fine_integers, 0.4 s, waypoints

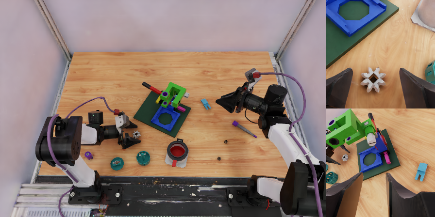R 321 -184 213, 60 78 -17, 68 -61 -40, 37. L 256 160 34, 24 -93 -27, -96 -26 4, 72. Camera -172 22 954, 52 2 -86, 1 -100 -2
32120,-18360,21339,-18765,-4738,-12762,3719,25626,15980,3426,16343,-12115,12034,7156

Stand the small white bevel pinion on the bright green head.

32118,-18359,21341,-18768,-4726,-12791,3826,25898,15956,1757,16186,-12372,12372,7122
